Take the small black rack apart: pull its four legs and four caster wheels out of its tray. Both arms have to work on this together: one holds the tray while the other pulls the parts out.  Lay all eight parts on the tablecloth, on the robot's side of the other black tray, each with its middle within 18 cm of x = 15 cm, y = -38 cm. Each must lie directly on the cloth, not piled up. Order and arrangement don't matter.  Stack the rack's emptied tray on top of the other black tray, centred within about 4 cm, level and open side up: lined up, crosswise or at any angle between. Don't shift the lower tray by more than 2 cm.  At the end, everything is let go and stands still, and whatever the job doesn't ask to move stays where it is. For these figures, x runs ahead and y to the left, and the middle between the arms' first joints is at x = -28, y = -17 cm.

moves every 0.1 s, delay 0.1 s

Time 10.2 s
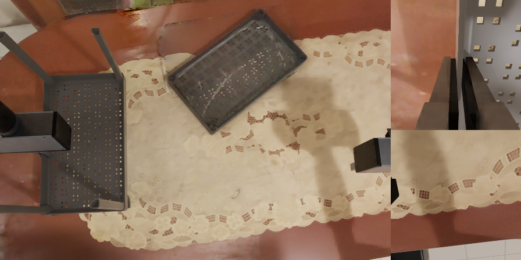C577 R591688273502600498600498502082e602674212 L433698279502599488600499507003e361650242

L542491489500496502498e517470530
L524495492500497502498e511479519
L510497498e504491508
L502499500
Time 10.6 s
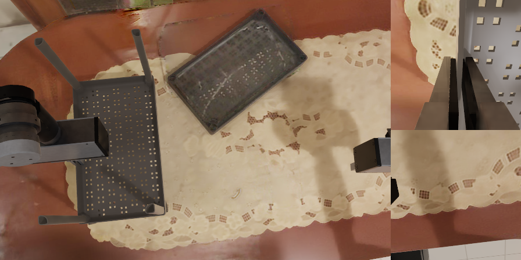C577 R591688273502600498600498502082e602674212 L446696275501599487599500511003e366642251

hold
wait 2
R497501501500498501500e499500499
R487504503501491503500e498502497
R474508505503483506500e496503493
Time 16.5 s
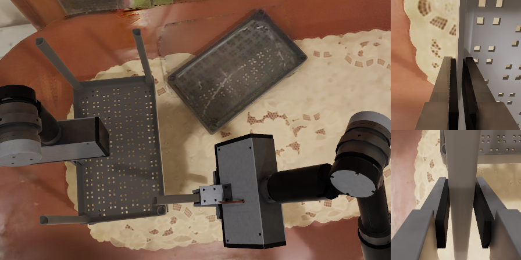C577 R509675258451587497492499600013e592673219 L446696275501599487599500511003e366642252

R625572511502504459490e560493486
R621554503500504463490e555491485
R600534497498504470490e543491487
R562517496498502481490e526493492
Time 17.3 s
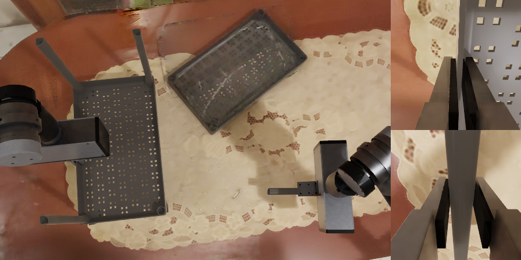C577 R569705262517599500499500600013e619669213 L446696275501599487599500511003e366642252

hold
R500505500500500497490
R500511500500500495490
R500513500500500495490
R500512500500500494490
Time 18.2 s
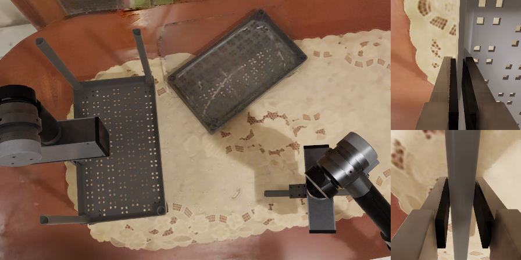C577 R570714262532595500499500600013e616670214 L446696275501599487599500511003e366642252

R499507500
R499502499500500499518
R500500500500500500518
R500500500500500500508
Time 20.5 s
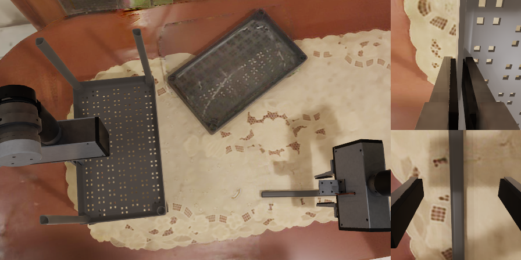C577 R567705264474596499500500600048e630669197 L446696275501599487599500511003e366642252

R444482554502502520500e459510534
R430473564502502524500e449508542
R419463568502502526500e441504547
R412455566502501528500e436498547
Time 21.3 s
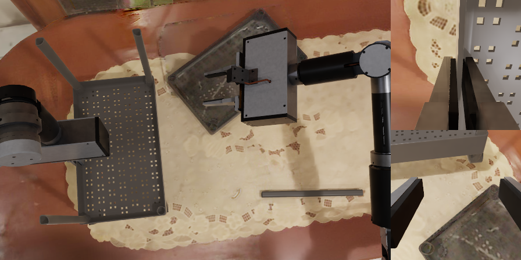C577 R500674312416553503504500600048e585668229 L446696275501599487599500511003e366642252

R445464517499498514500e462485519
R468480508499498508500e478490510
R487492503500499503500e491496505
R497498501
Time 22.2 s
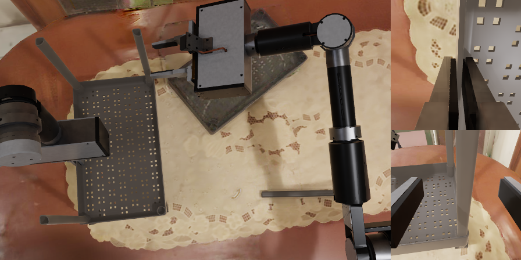C577 R483664317409541501502502600041e571663235 L446696275501599487599500511003e366642252

R487505501500500500495
R487505501
R488504501
R494502501500500500463
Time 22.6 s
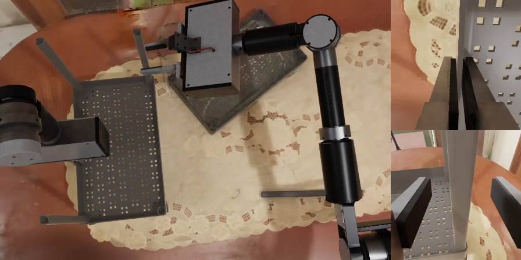C577 R479666318409541501502502600038e569663235 L446696275501599487599500511003e366642252

R499500500500500500463
R500500500500500500488
R500500500500500500488
R500500500500500500488
R500494500
R500488500
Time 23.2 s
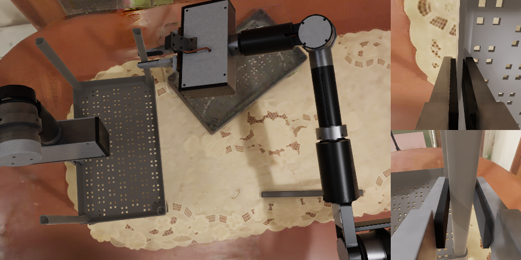C577 R478666318409541501502502600013e568662236 L446696275501599487599500511003e366642252

R500487500
R500485500
R500485500
R500488501
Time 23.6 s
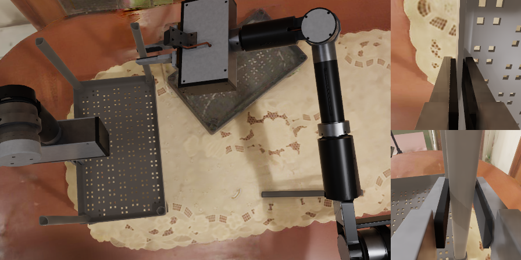C577 R478661318409542501502502600013e568661237 L446696275501599487599500511003e366642252

R504491501500500492490
R508492501500500483490
R510491503500500481490
R510490503500499481490
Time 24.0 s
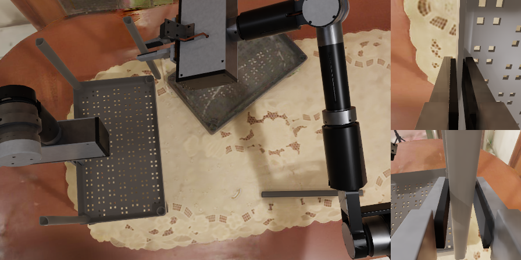C577 R480657318419558500502503600013e569654244 L446696275501599487599500511003e366642252

R510490502501499481490
R510490502501500480490
R509490502500500480490
R509489503500500481490
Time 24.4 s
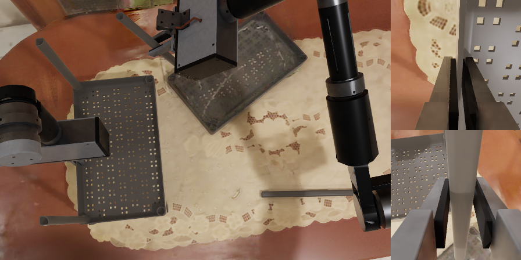C577 R485654318436577500502502600013e569645253 L446696275501599487599500511003e366642252

R505493502500500489490e489482510
R500496501e492496501
hold
hold
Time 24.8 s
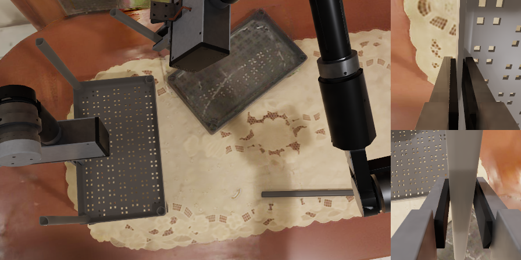C577 R487651319448585500503501600013e567639257 L446696275501599487599500511003e366642252

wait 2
R518515499501500496490e509508496
R563553495503501483490e532526487
R616592482503502468490e558543473
R581563484501501478490e541530480
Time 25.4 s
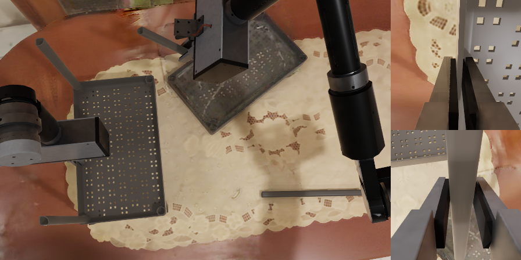C577 R512672316470595504503497600013e577646252 L446696275501599487599500511003e366642252

R593563470499500475490e547530471
R630577446498498463490e565538455
R588552460497500476490e545525467
R565533463497499482490e535516471
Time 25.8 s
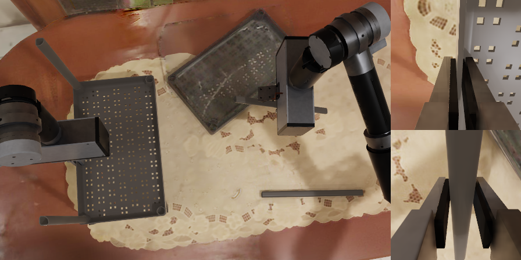C577 R552697301508600501501499600013e598659240 L446696275501599487599500511003e366642252

R560526464497498483490e532513473
R534516478498499491490e518507484
R507503496
hold
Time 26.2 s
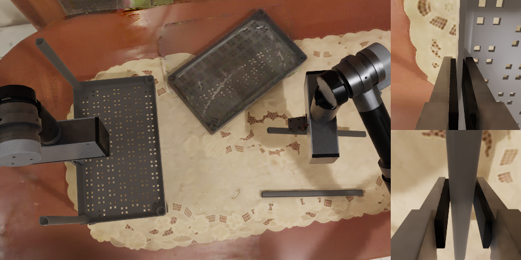C577 R567703293522597500499501600013e606663233 L446696275501599487599500511003e366642252

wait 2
R500505500500500497490
R500510500500500495490
R500512500500500495490
R500513500500500495490
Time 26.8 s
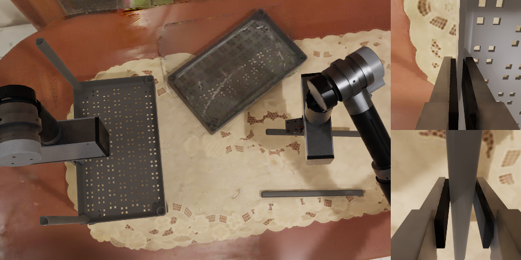C577 R567706293528596500498500600013e604663233 L446696275501599487599500511003e366642252

R500513500500500494490
R500512499500500494490
R499512499500500495490
R500513500500500495490
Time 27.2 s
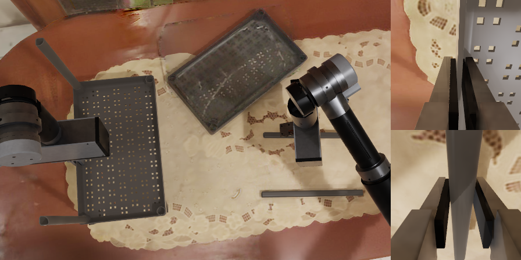C577 R567711292536593500498500600013e602664233 L446696275501599487599500511003e366642252

R500513500500500494490
R500512499500500494490
R499507500500500497518
R499502500500501500518
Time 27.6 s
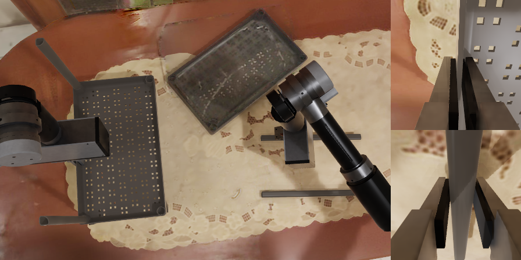C577 R567716292542591500498500600023e600664233 L446696275501599487599500511003e366642252

R500500500500501500507
hold
hold
hold
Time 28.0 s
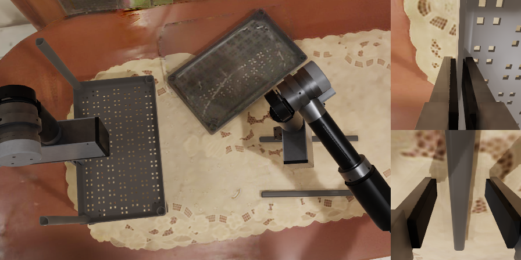C577 R567716292542591500499500600031e600664233 L446696275501599487599500511003e366642252

R499495500500500509500
R499490500500500517500
R502487501500500519500
R501488500500500519500
R501488500500501519518
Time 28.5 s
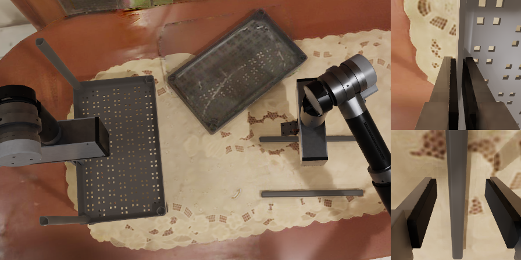C577 R566711293516599500498500600031e607665228 L446696275501599487599500511003e366642252

R501488499500501519518
R501488500500500519500
R501488500500500519500
R502488500500501519500
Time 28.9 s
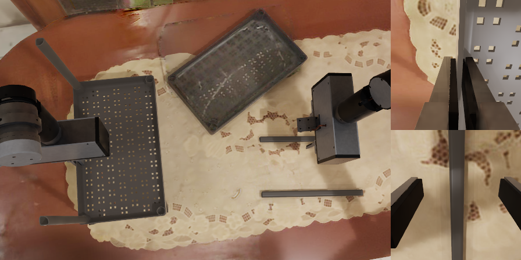C577 R565706293490599499498500600049e613666223 L446696275501599487599500511003e366642252

R501488499499501519500
R502494499499500510500
hold
hold
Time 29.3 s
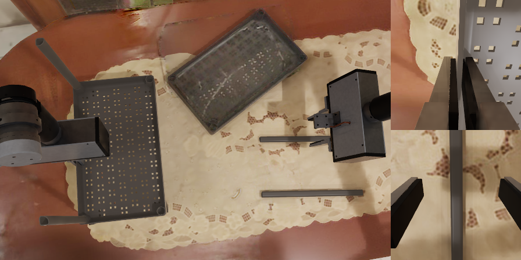C577 R565702293470595499499500600049e616668218 L446696275501599487599500511003e366642252

hold
R481501497501499504500e494504497
R431498489503496513500e477513492
R373488473504493526500e456522485
R332465453502491537500e439527476
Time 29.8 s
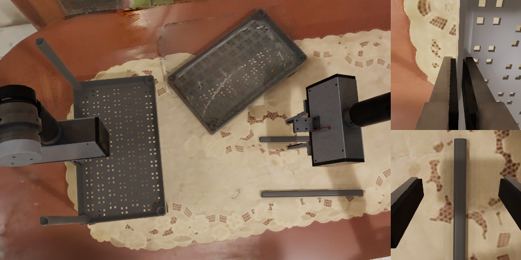C577 R545701290456590501496497600049e611670216 L446696275501599487599500511003e366642252

R396474465500494523500e460516484
R397455456498496526500e457514479
R362414436495497541500e439516467
R410439450496496527500e457510477
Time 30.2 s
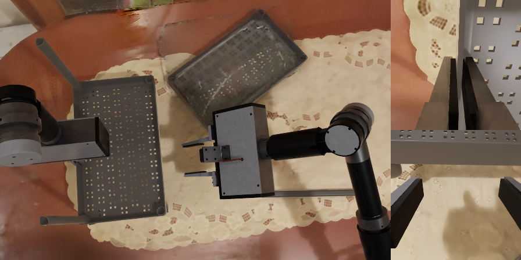C577 R481676266415553494490495599049e588678206 L446696275501599487599500511003e366642252

R435437458495497524500e462505479
R432416454492498529500e456504475
R452433461493498522500e465502480
R483474486497499508500e487500491
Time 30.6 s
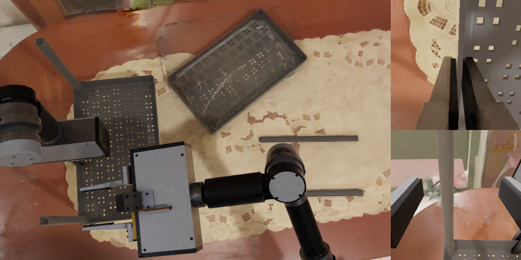C577 R457647249403520488488499599049e572681197 L446696275501599487599500511003e366642252

R497497497
hold
hold
hold
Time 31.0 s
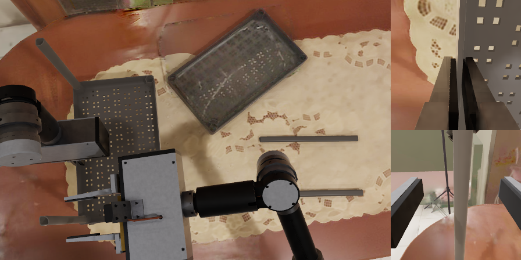C577 R457647248403519488487500599049e570681195 L446696275501599487599500511003e366642252

R494501499500500500488
R488502499500500500488
R486502499500500500495
R486501499
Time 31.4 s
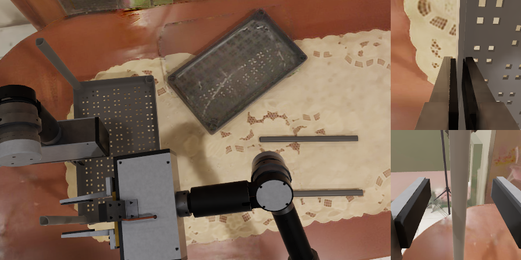C577 R454648248403519488488501599039e568681195 L446696275501599487599500511003e366642252

R486501499
R486502498
R491501499
R497500499500500500462
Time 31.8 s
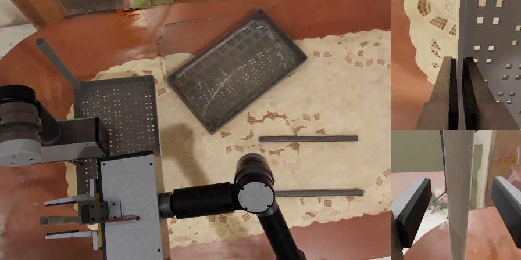C577 R448649248403519488488501599038e565680195 L446696275501599487599500511003e366642252

R500500500500500500462
R500500500500500500488
R500500500500500500488
R500500500500500500488
R500494500
R500488500
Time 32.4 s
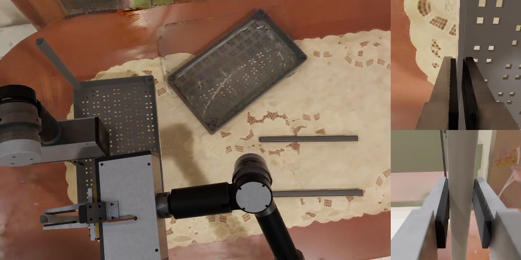C577 R448649248403520488488501599013e565680195 L446696275501599487599500511003e366642252

R500486501e504498512
R500485500e505498513
R501485501
R500489500
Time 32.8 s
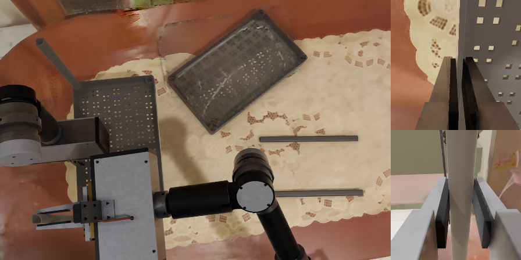C577 R448642248403519488488501599013e565679201 L446696275501599487599500511003e366642252

R504492501501500492490
R509494501502500483490
R511491502504500481490
R511491502504500481490e500476555
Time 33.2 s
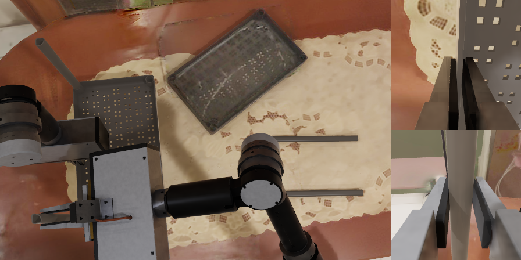C577 R451640248407536488488502599013e564675211 L446696275501599487599500511003e366642252

R510491503503500482490e498471555
R510492503503500482490
R510491502503500481490
R510490502503500481490
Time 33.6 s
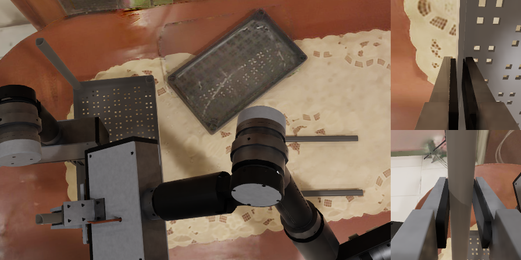C577 R457637248424564490488501599013e561663233 L446696275501599487599500511003e366642252

R505493502503500490490
R500496501e501491510
Re504497504
hold
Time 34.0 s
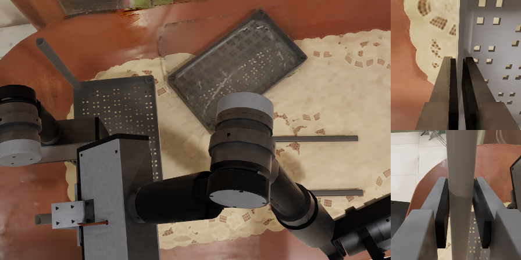C577 R458636249430571492488500599013e559656241 L446696275501599487599500511003e366642252

hold
hold
R513521512501502494490e510502501
R551574538505505478490e538511499
R608628559507508460490e571518494
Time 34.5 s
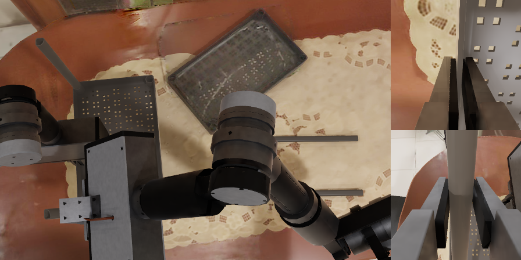C577 R467649256440580497491497600013e566657241 L446696275501599487599500511003e366642252

R579586537504506473490e551513494
R607588528501505469490e559511487
R581564518501503476490e543508490
R615571511498504469490e556506484
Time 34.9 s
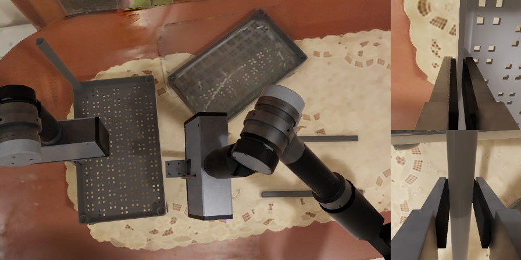C577 R503684270478597504496495600013e587662238 L446696275501599487599500511003e366642252

R648575504495503461490e567504477
R597545498495504476490e544502484
R548519496498501489490e522500491
R525509498499500494490e511500495
